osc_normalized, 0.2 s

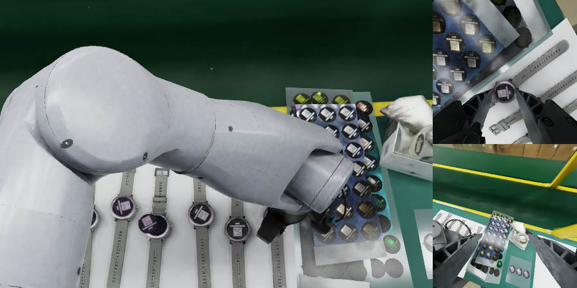R 356 -294 338, 56 16 -81, 27 -96 0, 82. L 292 -95 28, -1 0 -100, -77 64 1, 40. Camera 108 23 847, 37 -2 -93, -5 -100 0

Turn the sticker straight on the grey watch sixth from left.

[0.000, 0.000, 0.000, 0.000, 0.000, 0.000, -0.99, 0.000, 0.000, -0.004, 0.000, 0.000, 0.000, 0.48]
